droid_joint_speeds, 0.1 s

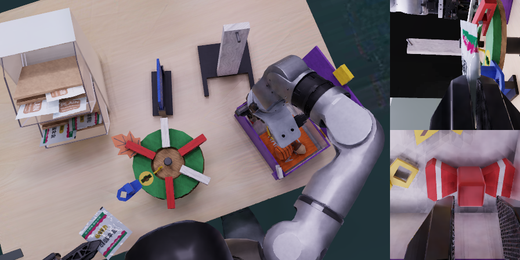R joints -88 -69 96 12 -57 -63 17, 254 -221 62, 1 2 -100, -24 97 2, 21. L joints 29 66 17 -8 83 -71 60, 112 148 146, 27 -96 -6, -7 4 -100, 2. Camera 93 -26 968, 19 -7 -98, -34 -94 0

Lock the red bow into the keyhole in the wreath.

[0.06, 0.03, 0.01, 0.03, -0.07, 0.07, -0.05, 0.76, 0.00, 0.00, 0.00, 0.00, 0.00, 0.00, 0.00, 1.00]
